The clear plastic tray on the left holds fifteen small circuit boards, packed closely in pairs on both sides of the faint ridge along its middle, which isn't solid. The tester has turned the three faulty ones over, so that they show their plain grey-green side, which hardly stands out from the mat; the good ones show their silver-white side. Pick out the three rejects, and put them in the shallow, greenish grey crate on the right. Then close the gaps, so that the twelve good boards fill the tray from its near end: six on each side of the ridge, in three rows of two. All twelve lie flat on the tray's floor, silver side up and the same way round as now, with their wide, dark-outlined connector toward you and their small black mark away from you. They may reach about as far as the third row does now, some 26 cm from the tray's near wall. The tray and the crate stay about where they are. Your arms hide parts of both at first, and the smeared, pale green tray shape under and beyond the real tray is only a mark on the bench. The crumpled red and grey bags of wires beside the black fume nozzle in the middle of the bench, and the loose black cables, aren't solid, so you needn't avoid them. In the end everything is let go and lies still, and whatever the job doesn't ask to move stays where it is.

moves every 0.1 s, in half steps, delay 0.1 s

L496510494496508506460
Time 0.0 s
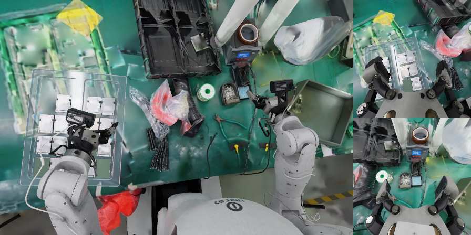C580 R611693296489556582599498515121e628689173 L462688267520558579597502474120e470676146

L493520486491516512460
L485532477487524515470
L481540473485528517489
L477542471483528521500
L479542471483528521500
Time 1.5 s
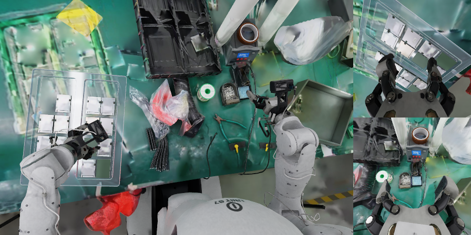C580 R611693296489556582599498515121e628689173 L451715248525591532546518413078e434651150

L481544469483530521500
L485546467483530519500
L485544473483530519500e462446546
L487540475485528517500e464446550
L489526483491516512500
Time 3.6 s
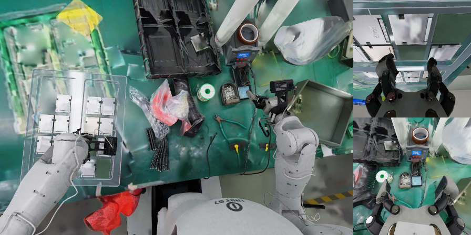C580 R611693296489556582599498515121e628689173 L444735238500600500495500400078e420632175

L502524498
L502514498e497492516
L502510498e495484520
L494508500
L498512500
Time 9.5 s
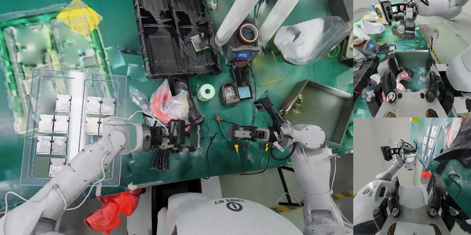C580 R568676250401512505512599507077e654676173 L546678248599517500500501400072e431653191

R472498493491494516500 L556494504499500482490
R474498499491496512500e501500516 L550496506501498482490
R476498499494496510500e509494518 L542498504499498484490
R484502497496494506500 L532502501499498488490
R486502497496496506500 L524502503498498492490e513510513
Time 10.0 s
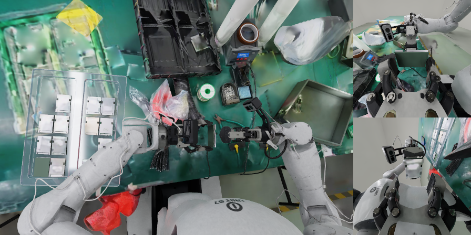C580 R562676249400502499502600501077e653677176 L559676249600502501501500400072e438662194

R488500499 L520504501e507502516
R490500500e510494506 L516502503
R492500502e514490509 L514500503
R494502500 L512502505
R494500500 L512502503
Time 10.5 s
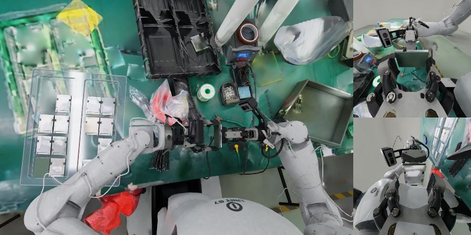C580 R560676249400500499500600500077e654677178 L563676249600501501501500400072e441663196

R494500500 L510502502
R494500500 L510502502
R496500500 L506502504e499494512
R496500498500500500463e508494504 L502502504e497492512
R498500498500500500463e508494504 L498502504
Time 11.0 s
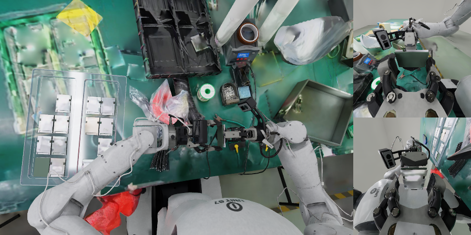C580 R559676249400500500500600500065e654677178 L565676249600501501501500400072e442664197

R500500498500498500475 L498502504
R500500498500498500484 L498504504
R498500498500500500484 L496504502
R498500498500500500484 L498504502
L498502502
L498502504
L498502504
L498502502
L498502502
L498502504
L498502504
L498502502
L498502502
L498502504
L498502504
L498502502
L498502502
L498502504500500500514
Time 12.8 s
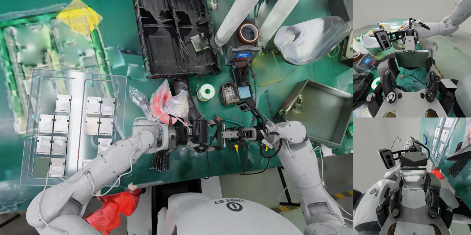C580 R559676249400500499500600500057e655676178 L565676249600500501501500400072e441663198

L498502504500500500507
L498502504
R502500502
hold
hold
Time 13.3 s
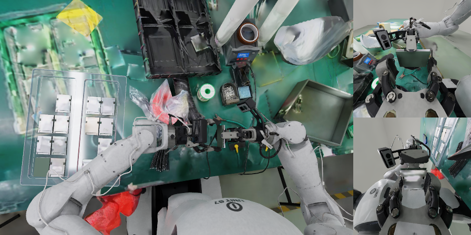C580 R559676248400500499500600500057e656675178 L564676249600500501501500400078e440662197

R502500502
R528502503500502494490 L482502499502500502500
R552502504498502490490 L462502500502500504500
R568508507497502484490 L446504500499500512500
R572514507497504480490 L444504498499500518500
R566512507499504482490 L448502496501500518500
R564514505497504482490 L450502496503500518500
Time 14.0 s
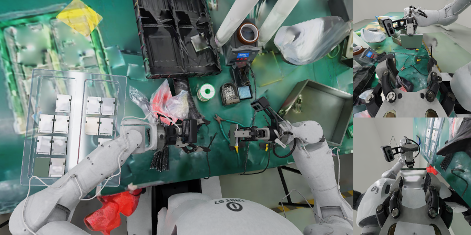C580 R574678250401513501513599499057e664668176 L553678249599511501501500400078e433655195

R570518507497504480490e544446496 L446506494501500520500
R566518509497504482490e542444498 L450506494501500518500
R566522509497504482490 L450510494501502518500
R570524509497504480490 L448512492501502518500
R566520511497504480490 L450512494501500518500
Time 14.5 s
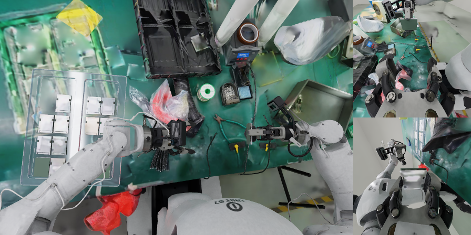C580 R590683251405530503529595495057e672656175 L540680247596527500500500400078e426644191

R566520511497504480490 L452514490501500518500
R572522509497504480490e528442501 L450516488501500518500
R568522509497506482490e528440503 L452516488501500518500
R568522509495506480490 L453520486501502518500
R570524507495504480490 L451524484501502520500
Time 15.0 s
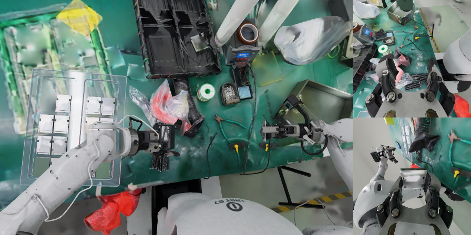C580 R606688253411545505545589492057e678645175 L528684244591542500499501400078e421634187

R568520509497504482490 L455522486499500518500
R568520509497504482490e514456507 L457522484499500518500
R572522509497504480490e514452509 L453526482501502520500
R566520509497504480490 L457526482501502518500
R566520507497504480490 L459526482499500518500
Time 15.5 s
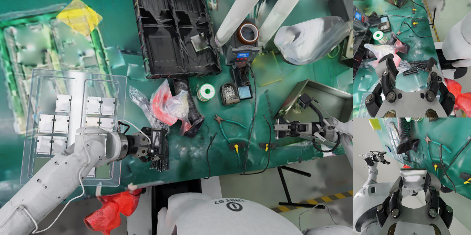C580 R625693255421561506560579488057e681636177 L515691241582557500499502400078e419624183

R572520509497504480490 L457530480499500520500
R568520511497506482490 L459530480499500518500
R568520509497506482490 L459530478499500518500
R570520507497504480490e505468512 L457532476499502520500
R566518509497504482490e505466516 L461530478499502518500
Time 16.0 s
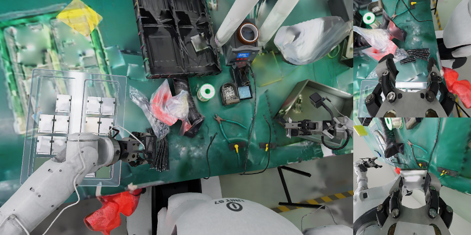C580 R640698257431573506571569484057e682632178 L505698237573569500498502400078e418618180

R566518509497504482490 L461530478499500518500
R572522507497504480490 L459534476499500520500
R568518507497504480490 L461532476499502518500
R568520507495504480490 L463530476499502516500
R572522507495504480490 L459532476499500518500
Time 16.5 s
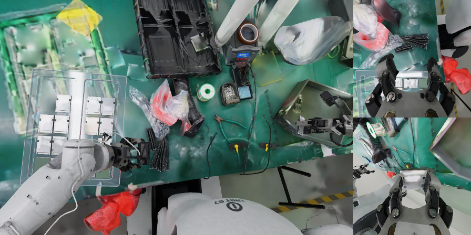C580 R658703259446584506582554480057e682623183 L494706232560580500497502400078e418613178

R568520505497504482490 L461532476499500518500
R568522503497504482490e497474522 L461532476499500518500
R572524503495504480490 L459532476499500520500
R568520505495504480490 L463530476499500518500
R568518505497504480490 L463530476499502516500
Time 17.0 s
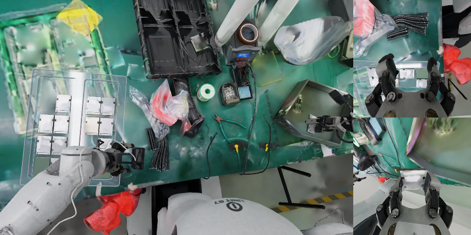C580 R673708261459591505588541477057e682616190 L485713228547588500497502400078e418610177

R572522505497506480490 L459532474497502518500
R568520503495504482490 L461530476497500518500
R566520503495504482490 L461530478499500518500
R572520507497504480490 L459532476499500520500
R568518505497504482490 L463530476499500518500
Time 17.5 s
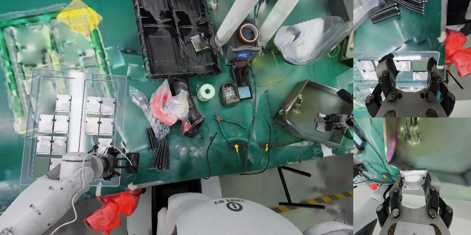C580 R690713262475597504593525473057e679612198 L474721224532595500496501400078e418609177

R566522505497504480490 L463530476499502516500
R568530507497504478490 L459532474499502518500
R562530505497504482490 L461530476499500518500
R546536502497504484490 L467530479499500516500
R536542502497504484490 L471530481499500514500
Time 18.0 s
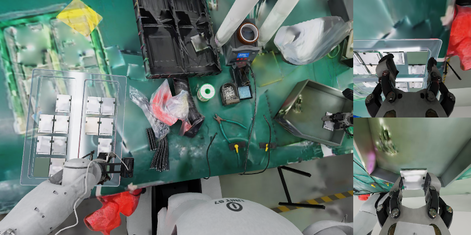C580 R705720264491600502595509470057e676613206 L465728219517599500495501400078e418609177

R526540499497502486490 L475526483497500512500
R522532499497502488490 L481520485498500510500
R516522501498502492490 L486516489500500508500
R510518502 L488514491500500508500
R506518500 L490514494500500510500
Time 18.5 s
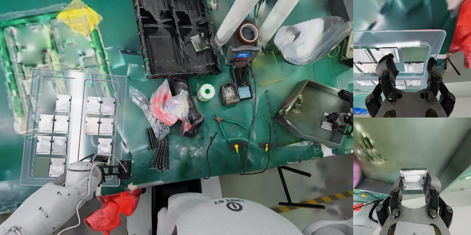C580 R709728264500600500595500468057e674617212 L460732217508600500495500400078e418612177

R504516500 L494512494500500508500
R504512502 L496510494500500506500
R504510502 L496508494500500506500
R504510502 L496508494500500506500
R504510502 L496510494500500506500
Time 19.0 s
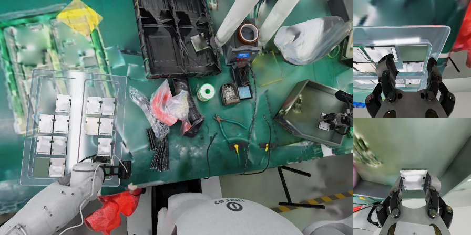C580 R709731263500600500595500468057e673619213 L458735216502600500495500400078e417615178

R504508502 L498508494
R504504502 L500504494
R504500502 L498502496
R502498504
R502498504
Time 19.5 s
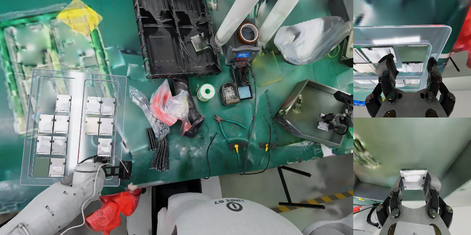C580 R709732263500600500595500468057e673621214 L458736216500600500495500400078e418616178

R502498504
R502498502
R502498502
R502498502
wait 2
R502508500 L500508500
R502516500 L500516500
R502518500 L502518500
R502510502 L502510500
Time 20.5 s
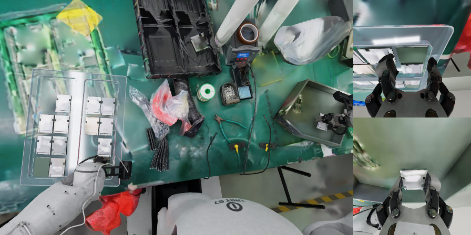C580 R709735264500600500595500468057e672622215 L458738216500600500495500400078e418618178

R500508502 L500508500
R500510502 L500510500
R500512502e489504518 L502512498
R500512502e487504517 L504510498
R506512496 L502510498
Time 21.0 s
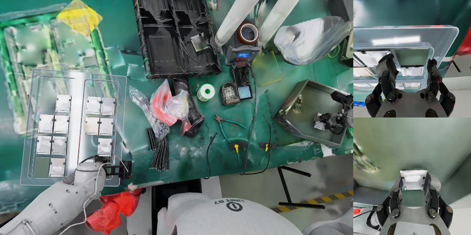C580 R709738264500600501595501468057e671624217 L458740216500600500495500400078e418620178

R504508496 L502506500
R502502498498500498520 L502504500500500500479
R500500502500500498520 L504500500500500500479
R500500502500500500516 L502500500500500500487
L502500500500500500487
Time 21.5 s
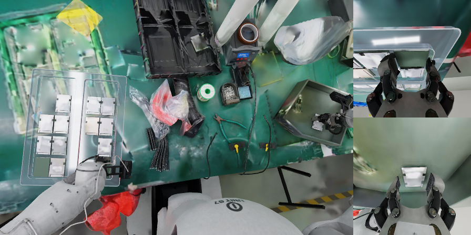C580 R709738264500600500595500468075e670624218 L458741216500600500495500400071e418621178

L502500500500500500487
hold
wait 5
R500474500 L502482500
R500448500 L502466500
R488420499503498512500 L515444513500500490490
